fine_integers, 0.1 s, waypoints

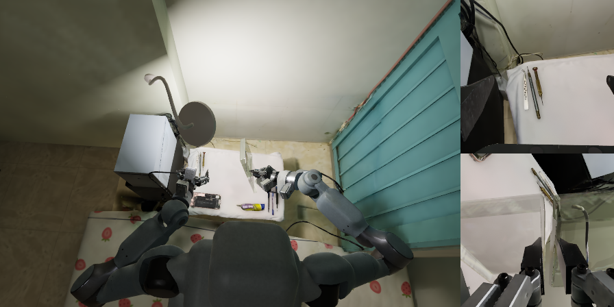R 432 -45 418, 31 76 -57, 50 38 78, 14. L 425 209 472, 82 -12 -56, -16 -99 -2, 101. Camera 35 45 1596, 38 1 -92, 6 -100 1
43229,-4522,41771,9604,25858,14377,1397,42462,20853,47174,27162,-2296,14474,10140

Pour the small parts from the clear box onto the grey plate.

43338,-3098,41593,7831,26279,12627,0,42462,20853,47174,27162,-2296,14474,10140
